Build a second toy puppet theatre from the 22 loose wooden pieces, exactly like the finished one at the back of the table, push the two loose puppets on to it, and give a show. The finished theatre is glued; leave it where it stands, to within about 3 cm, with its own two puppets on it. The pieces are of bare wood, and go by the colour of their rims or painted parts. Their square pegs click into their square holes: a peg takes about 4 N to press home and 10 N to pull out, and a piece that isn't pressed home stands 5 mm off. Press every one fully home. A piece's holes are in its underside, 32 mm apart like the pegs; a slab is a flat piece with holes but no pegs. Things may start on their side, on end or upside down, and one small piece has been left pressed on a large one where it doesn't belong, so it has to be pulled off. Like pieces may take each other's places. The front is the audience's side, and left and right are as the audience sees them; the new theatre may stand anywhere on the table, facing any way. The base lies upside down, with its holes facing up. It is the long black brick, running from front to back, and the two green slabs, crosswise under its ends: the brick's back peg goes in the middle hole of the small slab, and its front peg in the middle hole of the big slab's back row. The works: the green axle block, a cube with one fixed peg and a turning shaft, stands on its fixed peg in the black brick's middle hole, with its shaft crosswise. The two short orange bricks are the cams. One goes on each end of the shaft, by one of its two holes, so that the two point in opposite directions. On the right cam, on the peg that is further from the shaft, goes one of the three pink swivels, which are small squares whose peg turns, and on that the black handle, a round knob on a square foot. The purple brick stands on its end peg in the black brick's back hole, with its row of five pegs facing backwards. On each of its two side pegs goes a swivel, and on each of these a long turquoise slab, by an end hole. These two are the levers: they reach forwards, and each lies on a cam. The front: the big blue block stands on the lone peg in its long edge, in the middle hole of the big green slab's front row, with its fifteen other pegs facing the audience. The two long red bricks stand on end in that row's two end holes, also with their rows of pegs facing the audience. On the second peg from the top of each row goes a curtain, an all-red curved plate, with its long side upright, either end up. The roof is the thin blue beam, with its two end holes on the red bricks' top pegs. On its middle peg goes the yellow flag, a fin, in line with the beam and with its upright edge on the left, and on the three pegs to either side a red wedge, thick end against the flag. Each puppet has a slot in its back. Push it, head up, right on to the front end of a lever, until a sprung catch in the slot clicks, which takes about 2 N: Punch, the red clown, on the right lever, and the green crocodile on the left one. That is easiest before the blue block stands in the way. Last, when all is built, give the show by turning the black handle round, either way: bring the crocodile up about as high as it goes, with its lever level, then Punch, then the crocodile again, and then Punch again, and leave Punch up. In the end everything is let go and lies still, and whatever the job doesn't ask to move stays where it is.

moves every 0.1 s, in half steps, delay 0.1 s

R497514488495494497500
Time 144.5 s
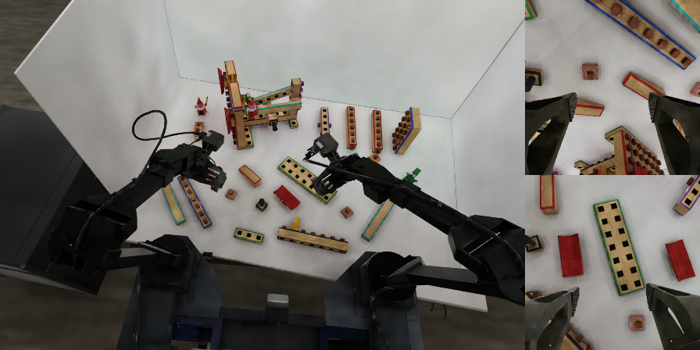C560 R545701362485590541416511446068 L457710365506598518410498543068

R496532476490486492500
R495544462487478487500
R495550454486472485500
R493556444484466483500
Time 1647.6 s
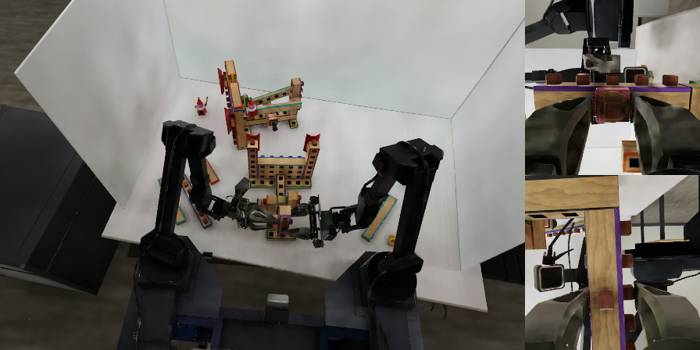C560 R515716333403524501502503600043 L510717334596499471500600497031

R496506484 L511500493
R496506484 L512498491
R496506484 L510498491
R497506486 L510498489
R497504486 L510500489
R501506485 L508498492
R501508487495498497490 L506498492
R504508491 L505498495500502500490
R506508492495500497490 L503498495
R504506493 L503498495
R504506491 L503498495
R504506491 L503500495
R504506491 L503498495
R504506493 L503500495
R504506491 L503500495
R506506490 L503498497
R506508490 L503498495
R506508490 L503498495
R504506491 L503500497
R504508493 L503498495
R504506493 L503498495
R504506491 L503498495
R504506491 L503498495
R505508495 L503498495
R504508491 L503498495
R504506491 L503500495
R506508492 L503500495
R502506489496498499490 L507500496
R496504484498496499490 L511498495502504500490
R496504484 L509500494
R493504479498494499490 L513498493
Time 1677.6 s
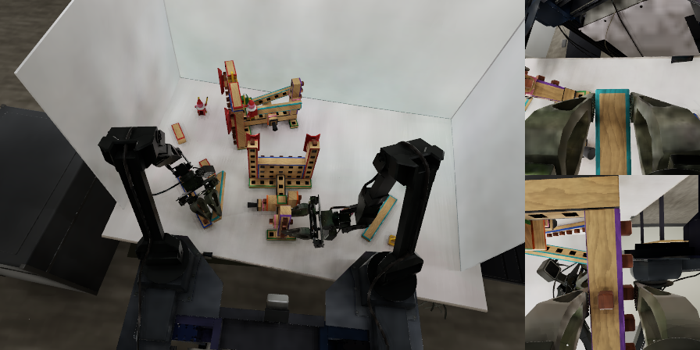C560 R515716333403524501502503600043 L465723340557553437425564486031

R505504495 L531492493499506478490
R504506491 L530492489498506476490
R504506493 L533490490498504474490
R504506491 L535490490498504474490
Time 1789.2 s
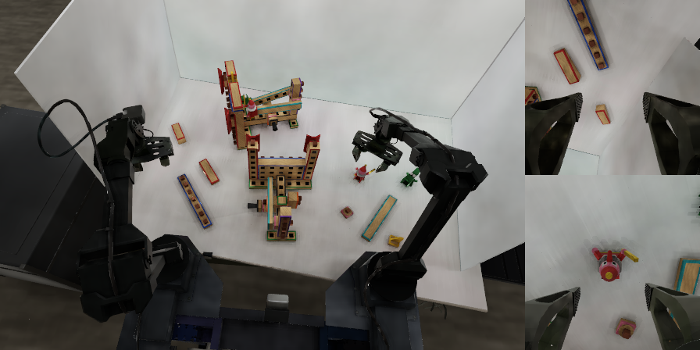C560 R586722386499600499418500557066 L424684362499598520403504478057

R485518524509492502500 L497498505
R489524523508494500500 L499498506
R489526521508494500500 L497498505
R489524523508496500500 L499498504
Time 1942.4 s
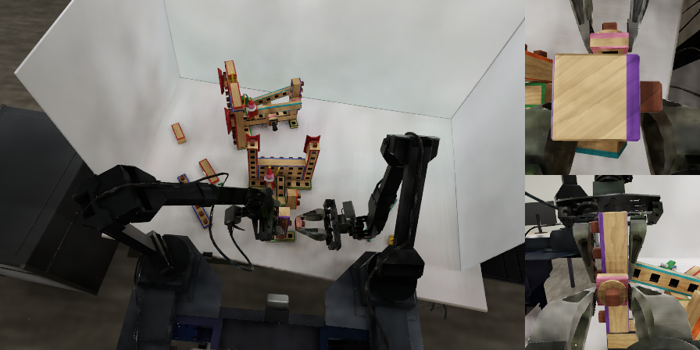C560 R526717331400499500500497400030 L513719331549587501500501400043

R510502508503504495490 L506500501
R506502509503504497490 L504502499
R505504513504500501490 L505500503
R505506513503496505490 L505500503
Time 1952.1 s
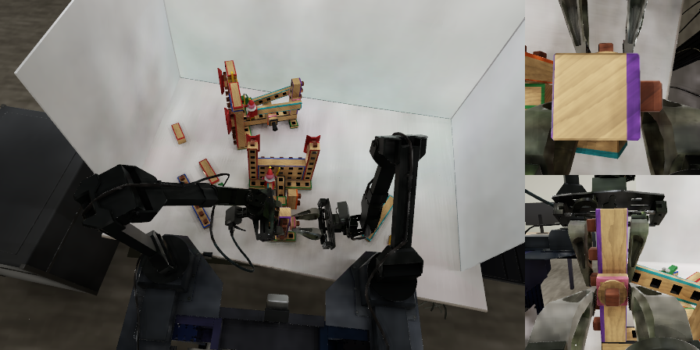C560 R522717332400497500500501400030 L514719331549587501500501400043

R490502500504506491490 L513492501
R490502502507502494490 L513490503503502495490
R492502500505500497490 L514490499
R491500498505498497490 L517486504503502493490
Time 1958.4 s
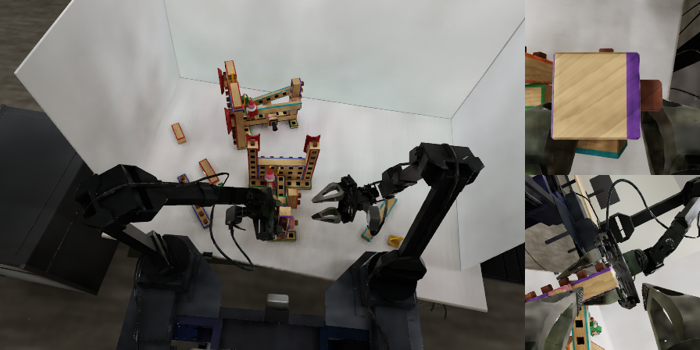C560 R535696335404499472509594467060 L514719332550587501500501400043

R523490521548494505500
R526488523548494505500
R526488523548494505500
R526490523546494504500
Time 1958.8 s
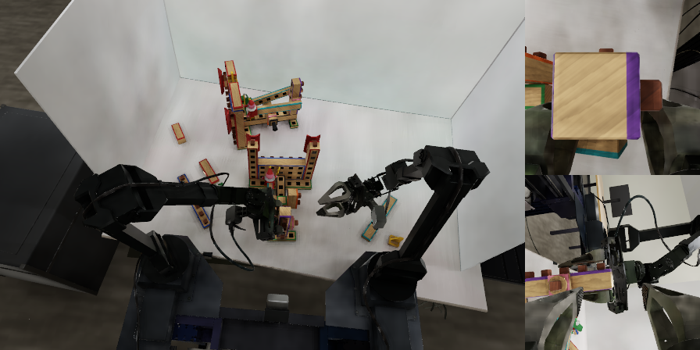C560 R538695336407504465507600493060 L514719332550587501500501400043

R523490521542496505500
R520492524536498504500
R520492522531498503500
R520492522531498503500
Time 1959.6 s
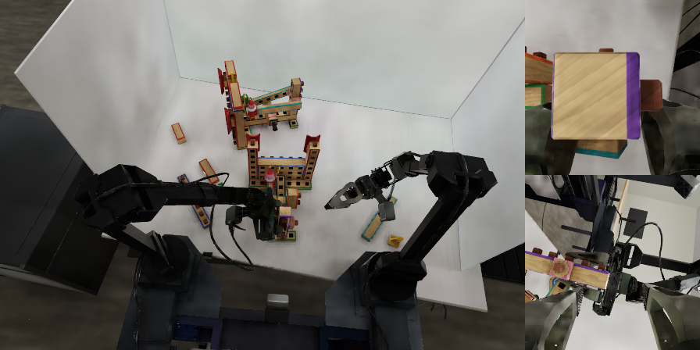C560 R544693336411513457502596527060 L514719332550587501500501400043

R503494522510506500500
R501496520508508500500
R501496520508508500500
R503496520508506500500
R503496520508508500500
R503496520508508500500
R502496518508508500500
R503496520508508500500
R503496520506508501500
R501496520506508501500
R503496520507508503500
R501498520508508500500
R503498522506508501500
R503498520506508501500
R501496520506508501500
R503498520506508501500
R501498520508508500500
R503498520506508501500
R503498520506508501500
R503498520506508501500
R501498522506508501500
R503498520506508501500
R503498520506508501500
R511494522523500503500
R521492522538494504500
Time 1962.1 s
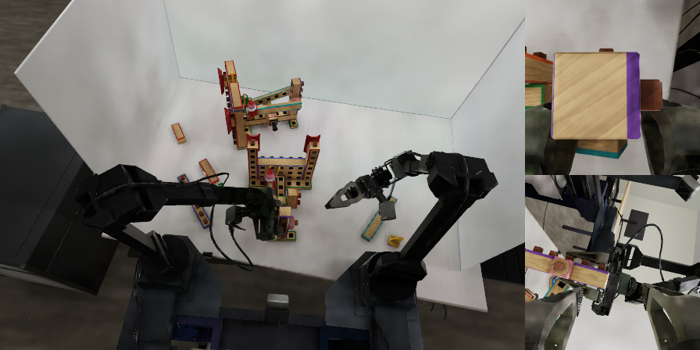C560 R544693336411514456501596530060 L514719332550587501500501400043

R528488524546490506500
R532488523548490505500
R535488525548490505500
R536486524548488503500
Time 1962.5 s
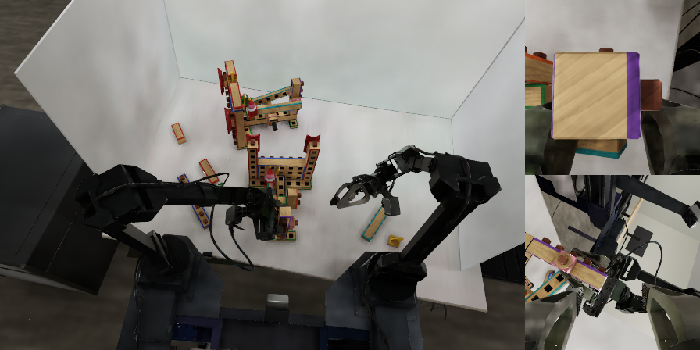C560 R549692337415522452494586550060 L514719332550587501500501400043

R536486524548486503500
R536486524548484503500
R539484526548484503500
R539482526548484503500
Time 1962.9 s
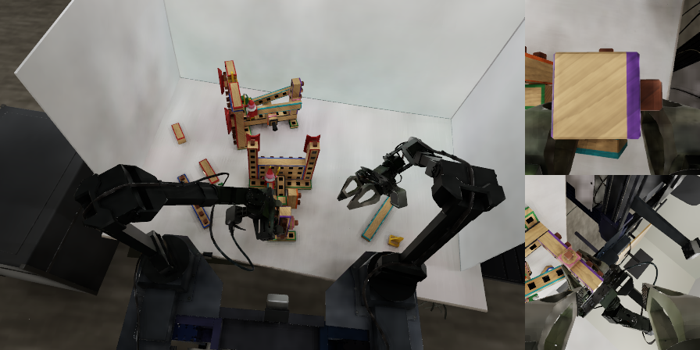C560 R554690338421533448485571568060 L514719332550587501500501400043

R541482525548484503500
R540482523548482501500
R542480523548480501500
R545480524547480499500
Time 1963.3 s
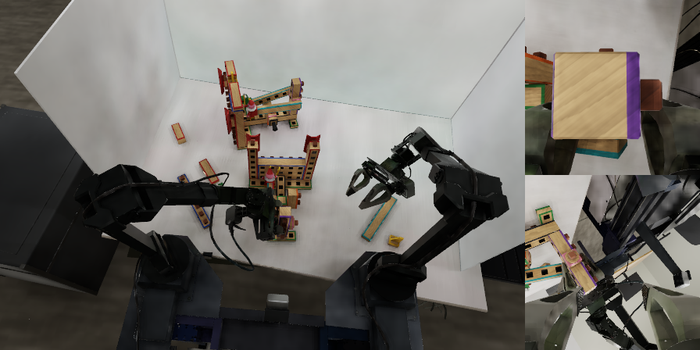C560 R561688338428544446473553580060 L514719332550587501500501400043

R545478524545480500500
R547476524545478500500
R547474524545476500500
R549472524545476498500
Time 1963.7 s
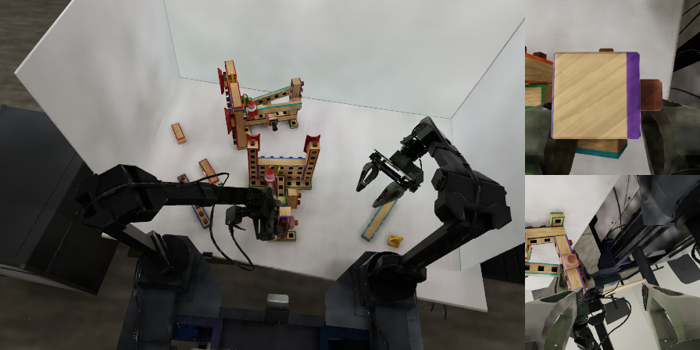C560 R568685339437556446459535584060 L514719332550587501500501400043

R550470521543474498500
R552468521542474496500
R554470520542472494500
R554470520542472494500
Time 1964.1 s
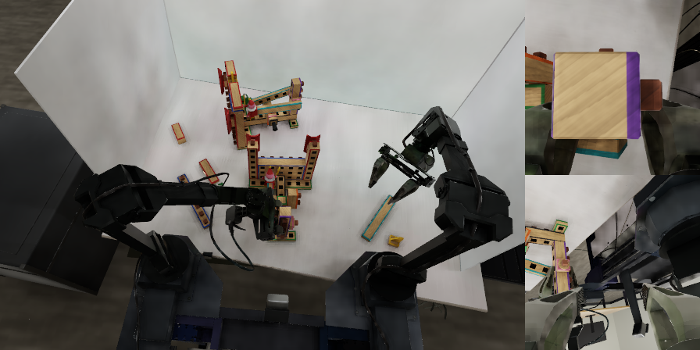C560 R576681339448567448444518581060 L514719332550587501500501400043

R557480526542472494500
R559490525541470492500
R552522531534476494500
R543548535528482496500
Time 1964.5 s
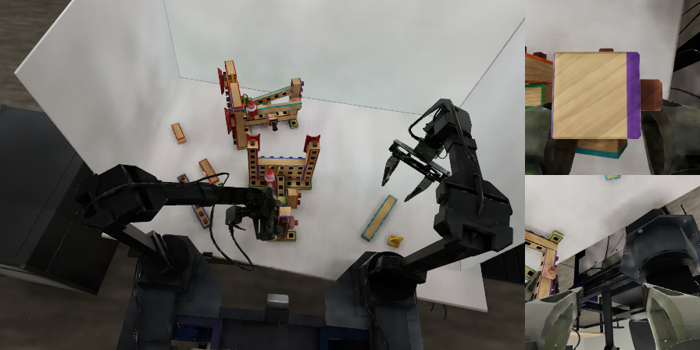C560 R585680340460578452429507570060 L514719332550587501500501400043

R537562536522486497500
R528572531516492498500
R519578526515496501500
R514580524513498501500
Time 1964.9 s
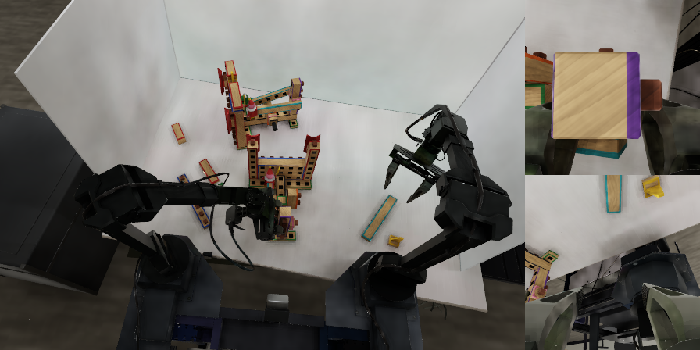C560 R590691343466583455423503564060 L514719332550587501500501400043

R511554520511500502500
R506554517511502502500
R505566513509502502500
R505578513509502502500
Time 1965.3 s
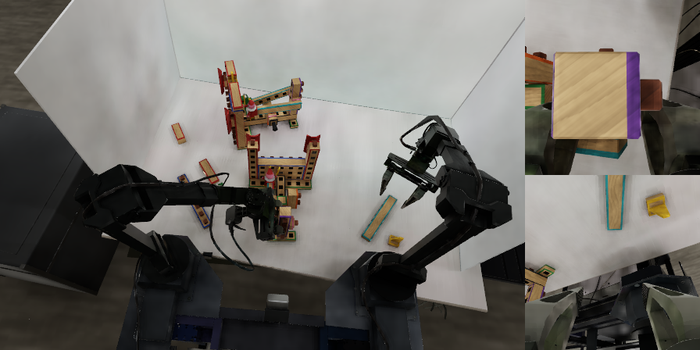C560 R591703344467584456422502563060 L514719332550587501500501400043

R505554513509502502500
R502554508508502500500
R500564502508502500500
R500578500508502500500
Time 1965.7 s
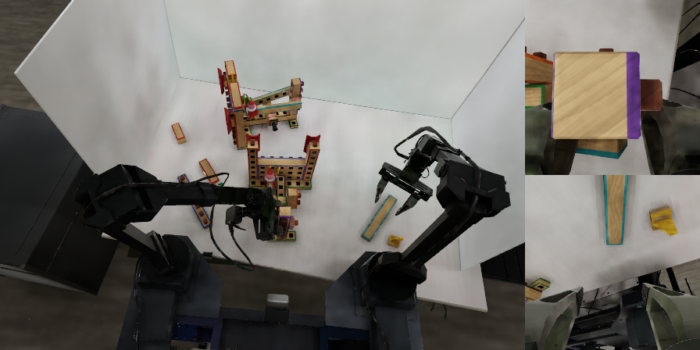C560 R591714343468584456422502562060 L514719332550587501500501400043

R501554506509502502500
R498552500507502503500
R497554497506504501500
R497558495508504500500
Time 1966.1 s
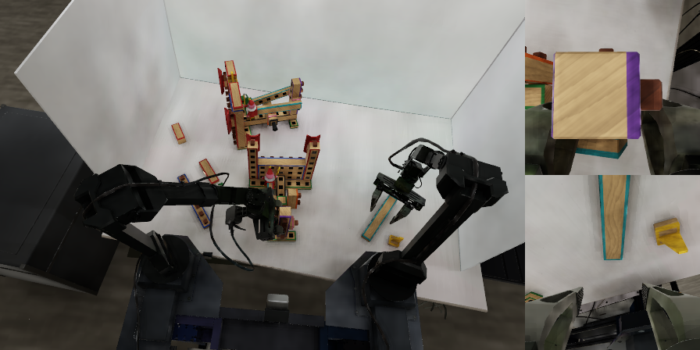C560 R590725341468584456422503562060 L514719332550587501500501400043

R498550499508502500500
R499534504508502500500
R497526505508502500500
R495524505509502502500
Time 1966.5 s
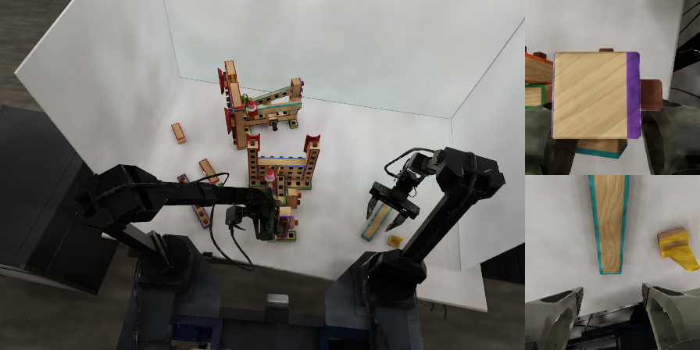C560 R590733338469584456422503562060 L514719332550587501500501400043

R495522505507504503500
R495520505506502501500
R496516509506502501500
R496516507506502501500
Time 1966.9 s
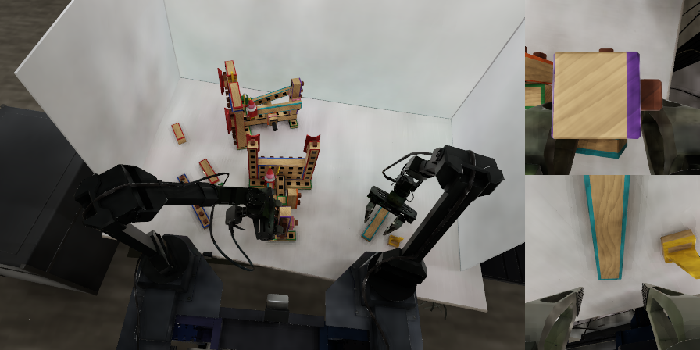C560 R589736337468584457422503563060 L514719332550587501500501400043

R496516507506502501500
R496514509506502501500
R496510511506502501500
R497506513507502503500
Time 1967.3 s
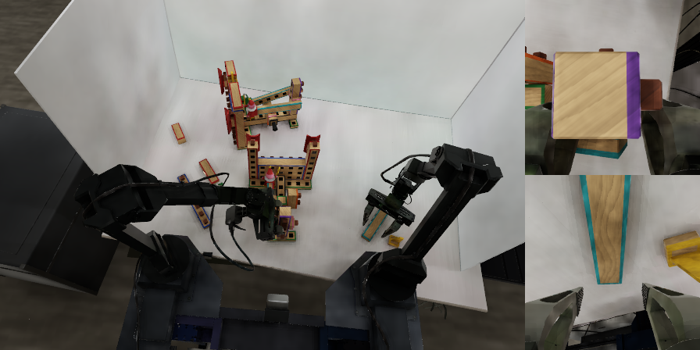C560 R588738335468584457422503563060 L514719332550587501500501400043

R499502513507502503500
R501502514508500500500
R501502514506502501500
R501502514506500501500
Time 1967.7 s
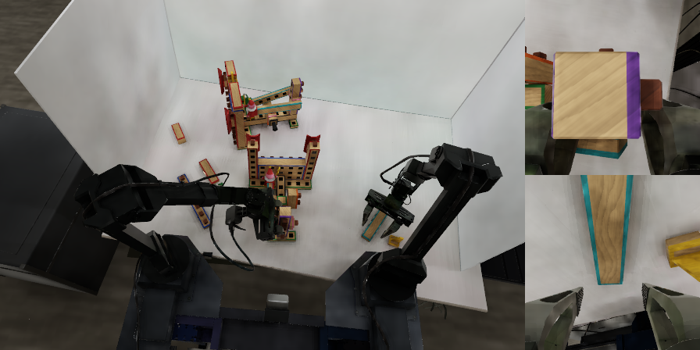C560 R588739335468584457422503563060 L514719332550587501500501400043

R500500516508502500500
R501500514506502501500
R504500516508502500500
R501500514508502500500
R502500516508502500500
R502500516506502501500
R502500516506500501500
R502500516506502501500
R502500516508502500500
R502500518508502500500
R502500518508502500500
R502500518508502500500
R502500518508502500500
R504500516508502500500
R502500518508502500500
R502500516506502501500
R504500518508502500500
R502500518508502500500
R504500516508502500500
R500506518512504499500
R501514522518506500500
R498520517518504498500
R496520511512504499500
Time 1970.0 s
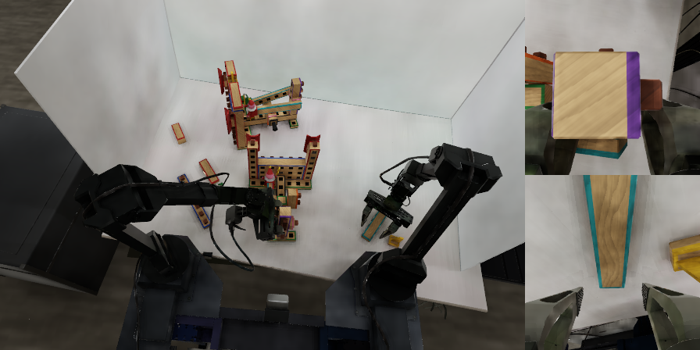C560 R587740335468586460422501563060 L514719332550587501500501400043

R498518509508502500500
R496518507506502501500
R495516505506502501500
R496512509506502501500
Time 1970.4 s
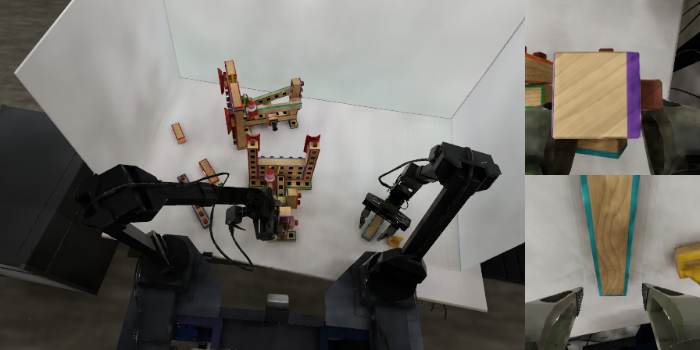C560 R586743335468586461423500564060 L514719332550587501500501400043

R498514509506502501500
R496516507
R497510507
R499506513
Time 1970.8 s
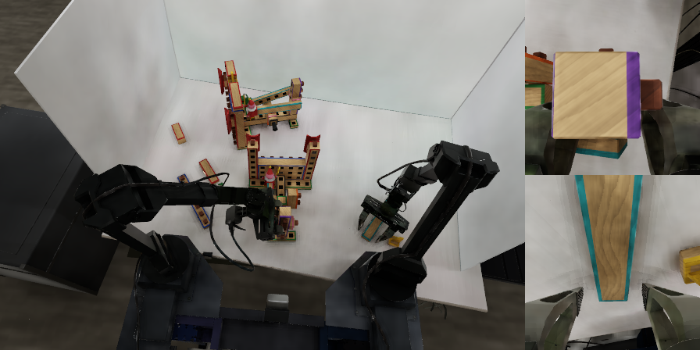C560 R585745334468586461423500564060 L514719332550587501500501400043

R499502513506502501500
R501502512
R501502514506500501500
R501502512
R501502512
R501502514506500499500
R501502514506500499500
R502502516506502499500
R503502514506504501500
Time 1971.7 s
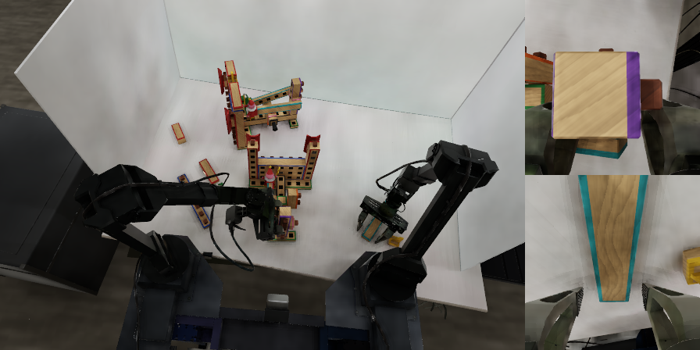C560 R585746333468586461423500563060 L514719332550587501500501400043

R503502512506502501500
R503502514506504501500
R503502514506502501500
R503502514506502501500
R503502512506502501500
R503502514506504499500
R503502514506504499500
R503500514506502501500
R503500514506502501500
R503502514506502501500
R503502514506502501500
R503500514506502501500
R503500514506502499500
R503502512506504501500
R504502516506502501460
R501502514506502501460
R503500512506502501460
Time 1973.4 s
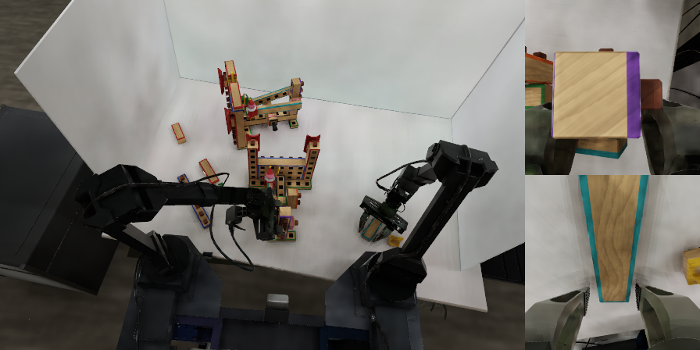C560 R585746333468586461423500563039 L514719332550587501500501400043

R503502514506502499470
R503500514506504499470
R503500514506502501470
R503500514506504501490
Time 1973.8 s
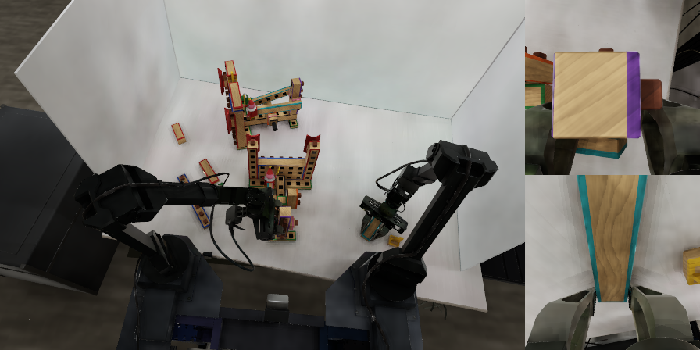C560 R585746333468586461423500563031 L514719332550587501500501400043

R503500514506502501490
R503502514506502501490
R506502515508502498490
R503502512506502499490
R503500514506502501490
R504500516506504501490
R503500514506502501490
R503500514506502499490
R503500514506502499490
R503502514506502501490
R503500514506502501490
R502500516506504501490
R503500514506504501490
R505500513506502499490
R503502512506502501490
R503502514506502501490
R503500514506502501490
R503500514506502499490
R503500514506502499490
R503502514506502501490
R503500514506502501490
R503502514506504499490
R503502514506504499490
R503502514506502501490
R504482516508502498490
R503466512506502499490
R506434519508502498490
R505410519508500500490
R488408517509490510490
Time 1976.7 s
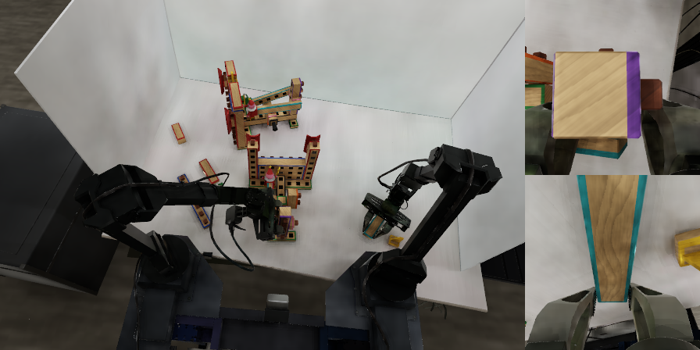C560 R585739333468586460422500563031 L514719332550587501500501400043

R475414516507484521490
R464444514507476529490
R458468512504474534490
R454480513504476536490
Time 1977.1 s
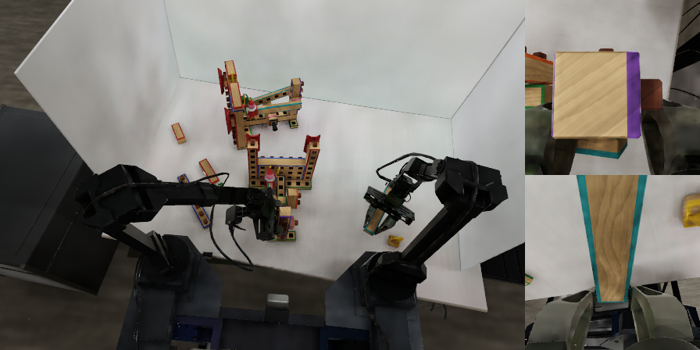C560 R580726331462581455416491554031 L514719332550587501500501400043

R454486515506476536490
R456486514507478537490
R456486512507478539490
R457486516509480539490
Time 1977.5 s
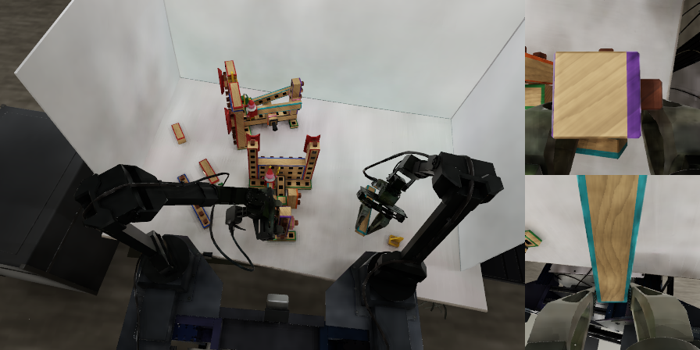C560 R573723330453571447413472540031 L514719332550587501500501400043

R457486516510480541490
R457484516511482540490
R457484516512482542490
R457484516512484542490
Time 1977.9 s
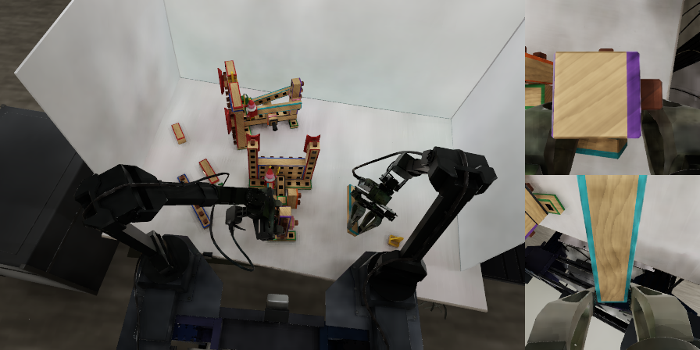C560 R566720329445559441417451527031 L514719332550587501500501400043

R457484518512486542490
R456482521514488544490
R459482520514488544490
R459480518515490546490
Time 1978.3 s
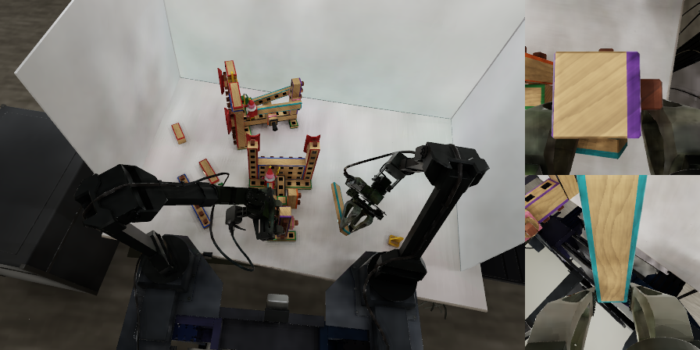C560 R559717328439546436430431517031 L514719332550587501500501400043

R459482520515492546490
R459480520515496546490
R462480523517496545490
R462480523517498545490
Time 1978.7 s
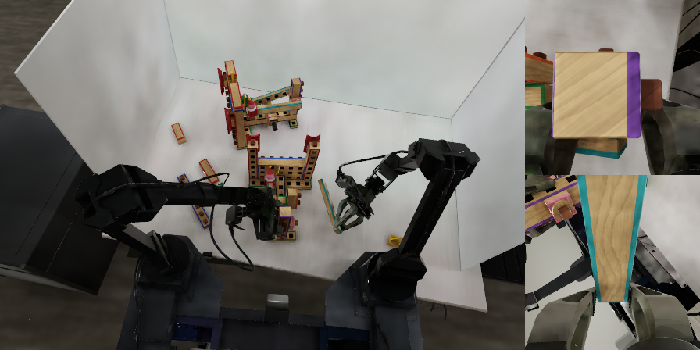C560 R553714328433532433450414509031 L514719332550587501500501400043

R462480523517498547490
R465480525517500547490
R465482525519502547490
R465482525519504547490
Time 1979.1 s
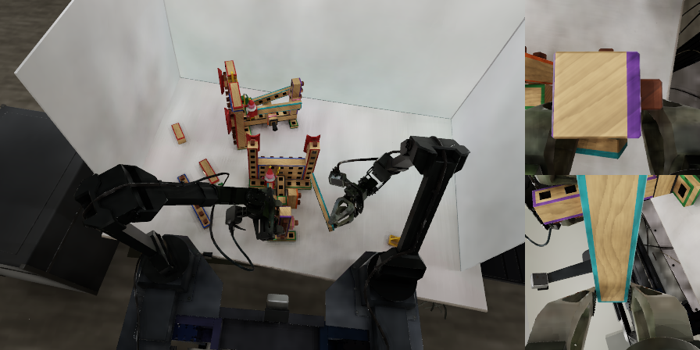C560 R548711329429517432475403502031 L514719332550587501500501400043

R467482524519506545490
R469484524519508545490
R469488528521510544490
R473514527517510537490
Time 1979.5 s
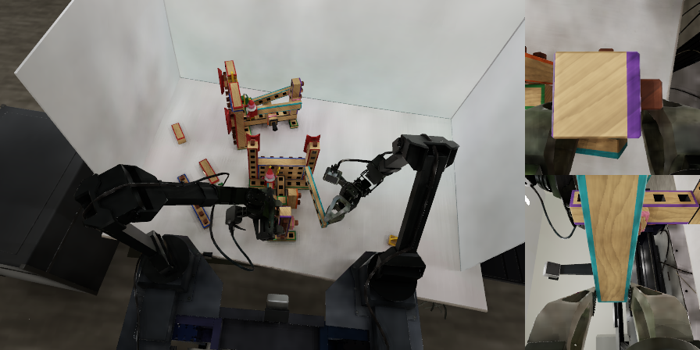C560 R543708330426502433501400495031 L514719332550587501500501400043

R479534523514510525490
R482542521512508516490
R486538520511508512490
R480526519510506508490
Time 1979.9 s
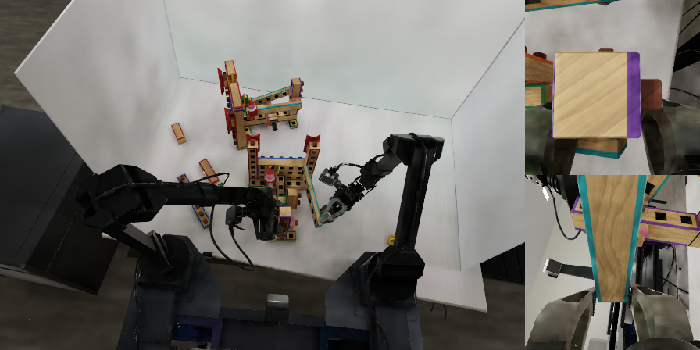C560 R540713332424494435515402492031 L514719332550587501500501400043

R476516514510506506490
R475510514511504504490
R477508516511506504490
R477508518509506504490
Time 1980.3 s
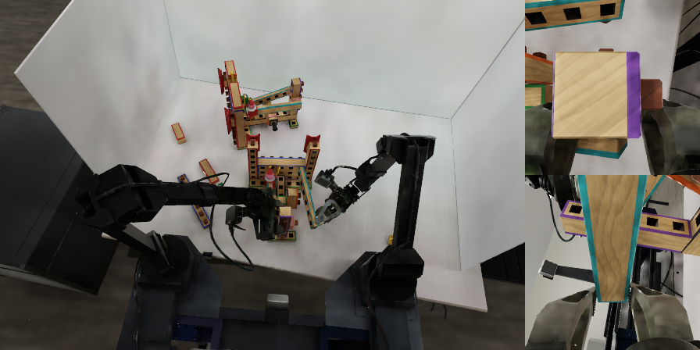C560 R537715332424493435517402491031 L514719332550587501500501400043

R479506517509506504490
R479506515509506504490
R485504516511506502490
R489504515511506502490
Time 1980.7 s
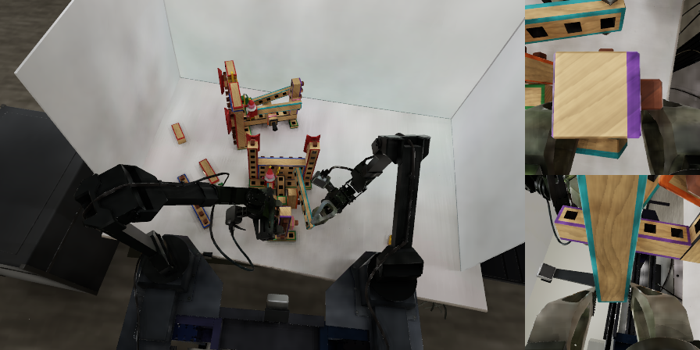C560 R535716332425492435517402492031 L514719332550587501500501400043

R492504518511506502490
R493502516509506502490
R495502515509506504490
R493500516509506504490
R494500518511506504490
R495500515509506504490
R496500517509506504490
R495500515509506504490
R494502518509506502490
R495500515509506504490
R495502515509506504490
R495500515509506502490
R495500515509506502490
R495502515509506502490
R495500515509506504490
R493500516509506504490
R495500515509506504490
R493500516509506504490
R495500515509506504490
R495500515509506502490
R496500517511506504490
R495500515509506504490
R495502514509506502490
R490502519512506506490
R485504522512508507490
R485506522512508507490
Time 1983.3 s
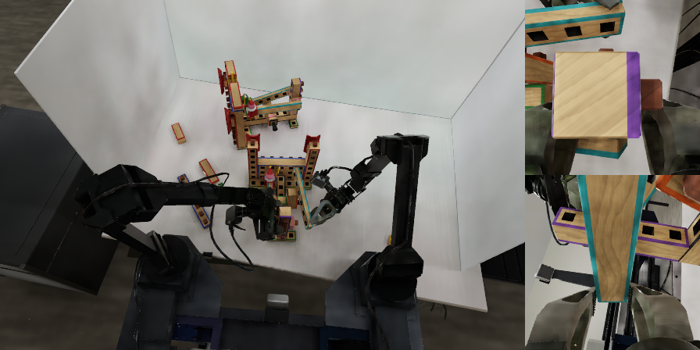C560 R534717332424493435517402491031 L514719332550587501500501400043

R483506523512510507490
R483504523510510508490
R485504522512508507490
R485504522512508506490
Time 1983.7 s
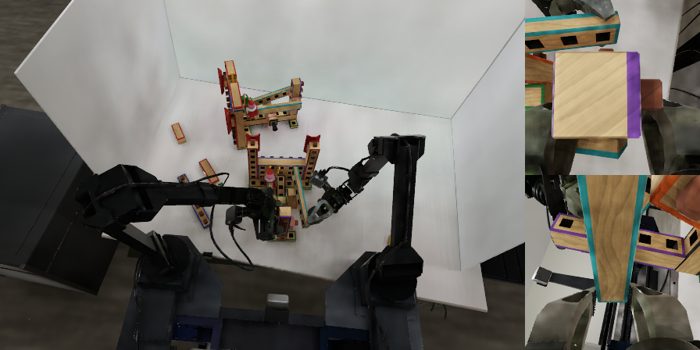C560 R532717333423492437519402489031 L514719332550587501500501400043

R486502518509506504490
R485500516509506504490
R485500516509506504490
R488500517509506504490
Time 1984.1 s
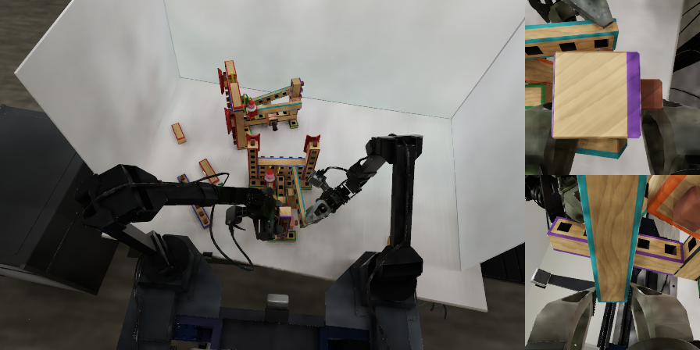C560 R530718333423491437520403489031 L514719332550587501500501400043

R485502516509506504490
R488502517509506504490
R485500516509506502490
R486500518509506502490
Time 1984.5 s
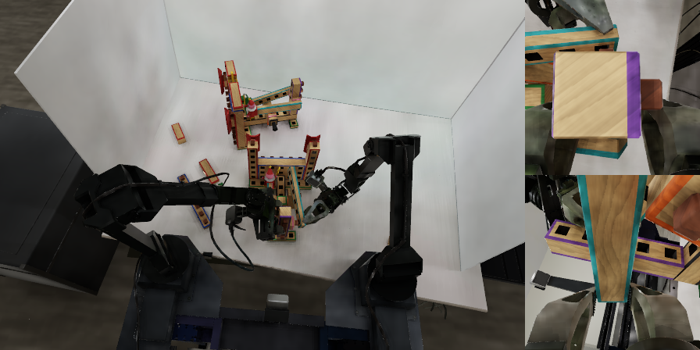C560 R529718333423491437520403489031 L514719332550587501500501400043

R486500518509506502490
R486500518509506504490
R486502518509506502490
R500500500500500500490
